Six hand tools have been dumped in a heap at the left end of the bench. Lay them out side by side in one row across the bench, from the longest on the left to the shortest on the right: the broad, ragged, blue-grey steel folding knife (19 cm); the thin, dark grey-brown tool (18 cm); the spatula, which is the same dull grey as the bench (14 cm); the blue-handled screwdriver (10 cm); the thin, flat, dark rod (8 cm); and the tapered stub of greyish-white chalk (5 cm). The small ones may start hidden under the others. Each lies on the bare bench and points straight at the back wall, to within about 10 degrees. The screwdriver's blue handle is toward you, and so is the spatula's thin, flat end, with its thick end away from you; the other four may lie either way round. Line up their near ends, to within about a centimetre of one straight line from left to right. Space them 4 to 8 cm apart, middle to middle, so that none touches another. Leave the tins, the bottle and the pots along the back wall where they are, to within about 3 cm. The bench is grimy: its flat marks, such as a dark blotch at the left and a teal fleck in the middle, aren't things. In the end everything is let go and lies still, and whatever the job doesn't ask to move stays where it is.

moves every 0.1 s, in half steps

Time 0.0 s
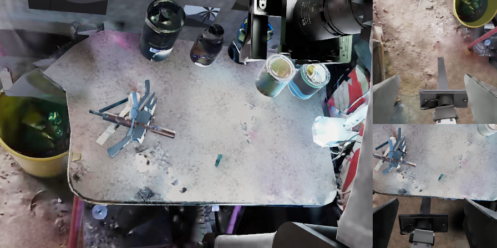C561 R561600328493588547599501512087 L428602312492588546599501514087

R490514502498500500489
R480528504496500499489
R467546507494500499482
R456554505492500500488
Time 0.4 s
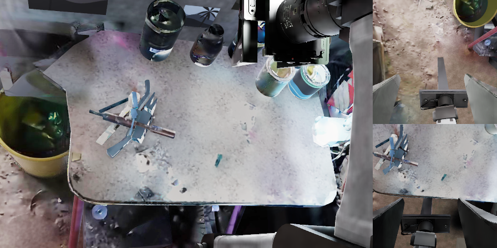C561 R558607329492590542599502514069 L428602312492588546599501514087

R454558504491502498493
R454556504493504497488
R454558506493506497488
R454560506491506498493
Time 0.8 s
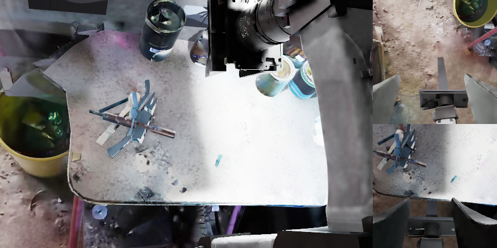C561 R549618330492593536599502515055 L428602312492588546599501514087

R466544505493506497500
R465550508493506497489
R461558510493506497489
R453568510489504496493
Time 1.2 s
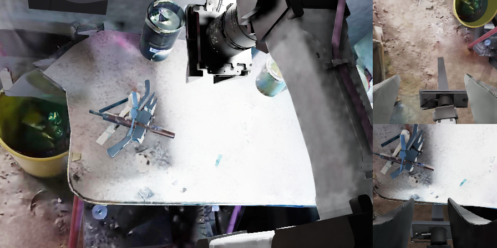C561 R543627331493594532599502515045 L428602312492588546599501514087

R465554508489504496500
R465554508491504496488
R461558510493504497488
R453568510489502498493
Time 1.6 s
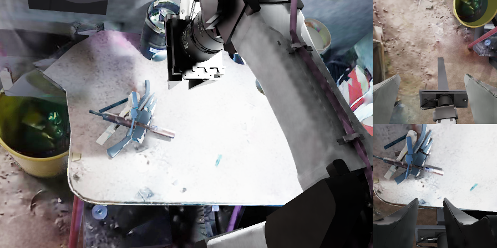C561 R536637333494596527599502515033 L428602312492588546599501514087

R464556506489502496500
R464556506489504496495
R459556511493504497495
R457562511491502498500
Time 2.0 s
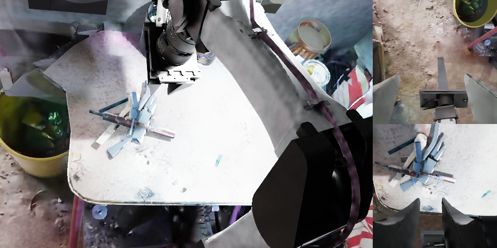C561 R530646334495598521599502514029 L428602312492588546599501514087

R468554505491502496500
R478546503491502498500
R482538504493502497500
R484536503493502497500
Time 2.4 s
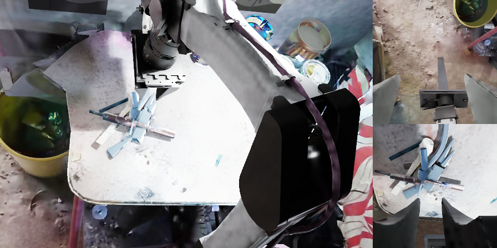C561 R527654335496599516599501514029 L428602312492588546599501514087

R484534501494500499500
R486528503
R488524501496500499500
R487518499
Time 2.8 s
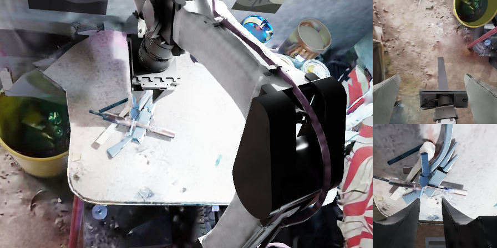C561 R526658335497599513599501513029 L428602312492588546599501514087

R488518501
R490518502496500501500
R490520502
R492520500
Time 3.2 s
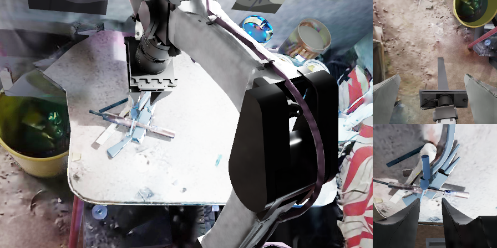C561 R526660335498599512599501513029 L428602312492588546599501514087

R492512500
R492508500
R492506500
R492506500
R492506500
R492506500
R492506500
R494506499
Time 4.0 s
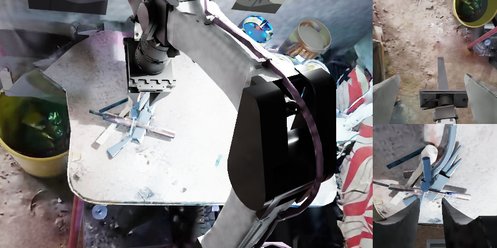C561 R525661335498599511599501513029 L428602312492588546599501514087

R496504499
hold
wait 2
R497508503
R495512505
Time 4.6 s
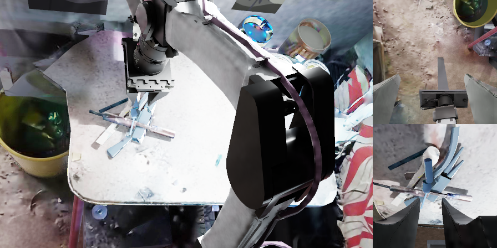C561 R525662336497599512599501513029 L428602312492588546599501514087

R495526507
R497530507498498498500
R499532504
R498520500
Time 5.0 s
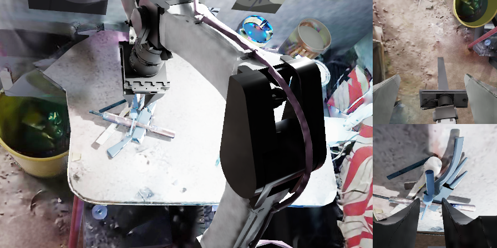C561 R524667337498599511599501513029 L428602312492588546599501514087

R500516500
R498514502
R500516502
R502518502
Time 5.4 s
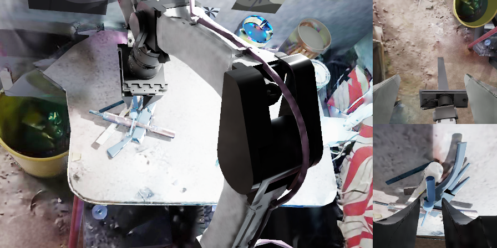C561 R524669337497599511599501513029 L428602312492588546599501514087

R502514502
R502512502
R502510502
R502508500
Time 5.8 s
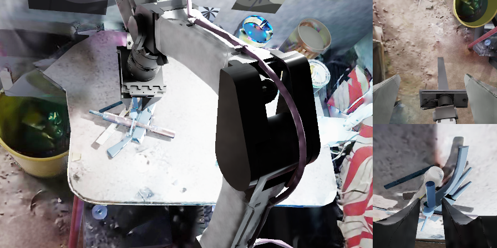C561 R524671337497599511599501513029 L428602312492588546599501514087

R502504500
hold
hold
hold
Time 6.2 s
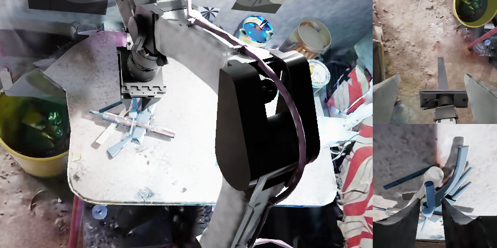C561 R524671337498599511599501513029 L428602312492588546599501514087

R502502502500498500472
R502502502500498500472
R502500500500500500487
R502500500500500500488
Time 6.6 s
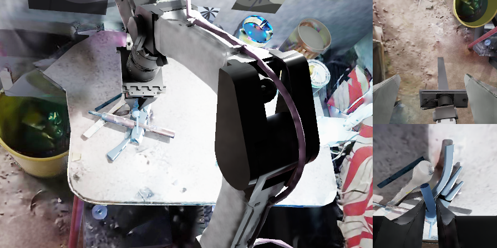C561 R524672337497599511599501513014 L428602312492588546599501514087

R502500500500500500488
hold
R502492500
R502484500
R502458502
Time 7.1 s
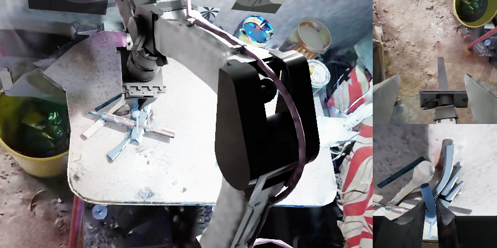C561 R524672337498600509599501513014 L428602312492588546599501514087

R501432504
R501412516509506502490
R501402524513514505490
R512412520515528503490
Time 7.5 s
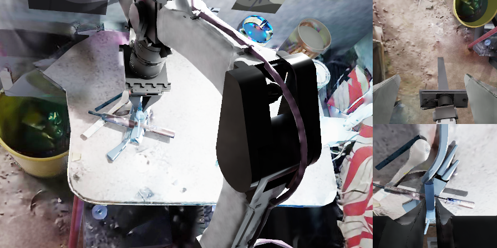C561 R525665334500600504599499511006 L428602312492588546599501514087

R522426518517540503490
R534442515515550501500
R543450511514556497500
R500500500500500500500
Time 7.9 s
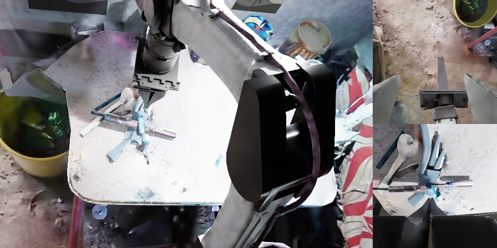C561 R528660334501600505600499492000 L428602312492588546599501514087

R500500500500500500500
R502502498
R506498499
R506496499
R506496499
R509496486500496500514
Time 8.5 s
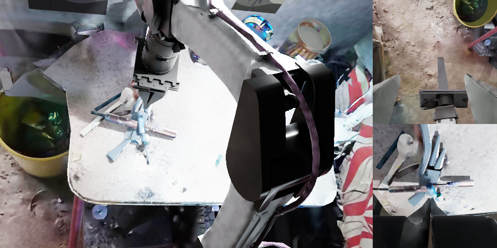C561 R528660334501600505600499493001 L428602312492588546599501514087

R513496473502492500511
R518494449504482501520
R517480437511472504511
R513470446513472505507
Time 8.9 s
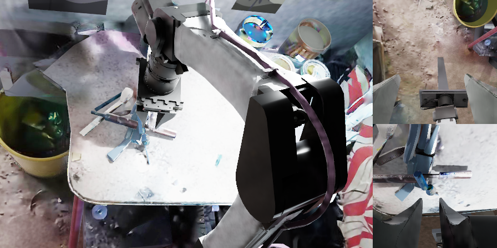C561 R531663324502600503600498500022 L428602312492588546599501514087

R510476451511468506500
R511488455511468504500
R511492455509468502500
R507488468509474504500
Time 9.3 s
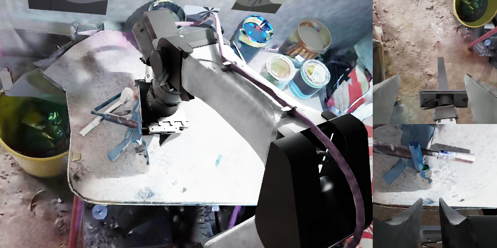C561 R533663315500600505599499514022 L428602312492588546599501514087

R504494483509476504500
R502502491509476504500
R501506494507478505500
R501502494507480505500
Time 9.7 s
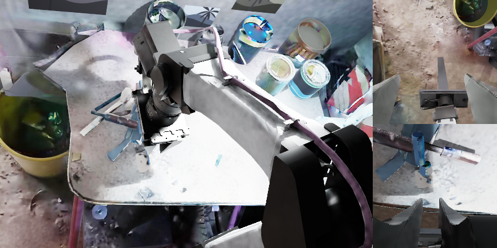C561 R534666313498600507597500523022 L428602312492588546599501514087

R499498496507482505500
R498498500507482505500
R497500505507482505500
R497498505507484503500
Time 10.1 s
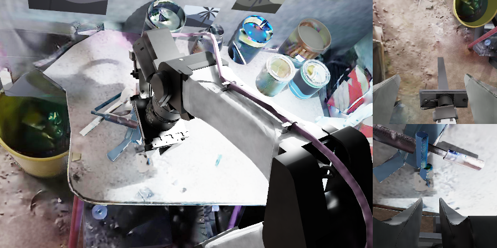C561 R534668313497600508595501530022 L428602312492588546599501514087

R498494502507488503500
R498492502505492503500
R498490502505494503500
R499488504505496503500
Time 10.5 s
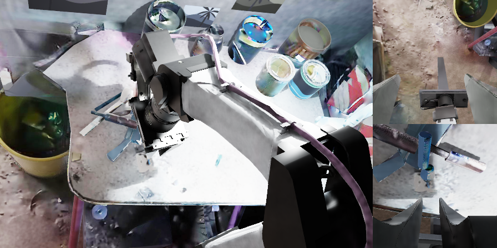C561 R534669312496600508594501533022 L428602312492588546599501514087

R499488504507496503500
R499488504507496503500
R499488504505498503500
R497486505507498503500
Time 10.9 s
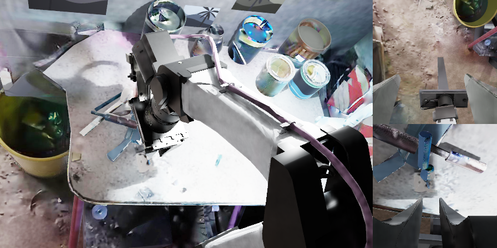C561 R534669312496600507594501533022 L428602312492588546599501514087

R497486505507498503500
R499486504507498503500
R497486505507498503500
R497486505507498503500
R497486505507498503500
R497490507507498503500
R495496507505498503500
R495510507
R497518505
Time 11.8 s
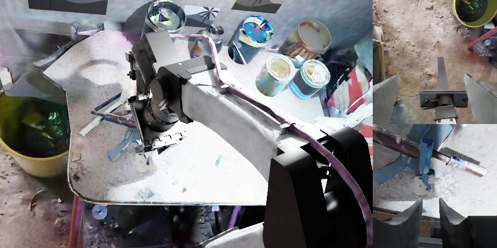C561 R533670314495599510594501533022 L428602312492588546599501514087

R498522502
R502518500
R502518500
R502518500
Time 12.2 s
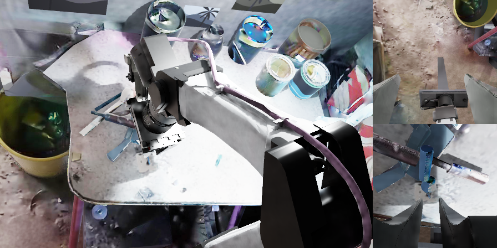C561 R533672314495599511594501533022 L428602312492588546599501514087

R502520500
R502520500
R502516500
R502514500
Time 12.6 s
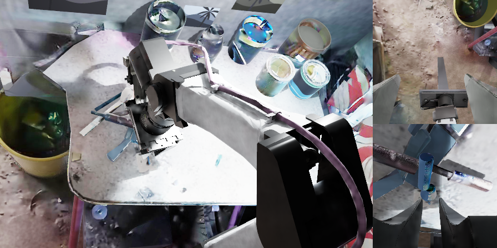C561 R533675314495599511594501533022 L428602312492588546599501514087

R502508500
R502506500
R502504500
R502504500
R502504498
R502504498
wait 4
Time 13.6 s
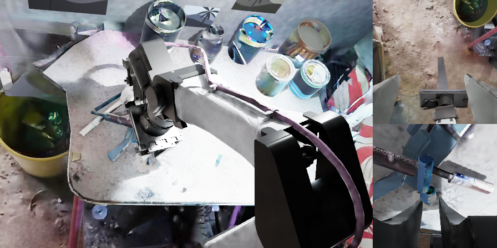C561 R533676314495599510594501534022 L428602312492588546599501514087

R500502500
R500502502
R500504500
R500502500500500500478
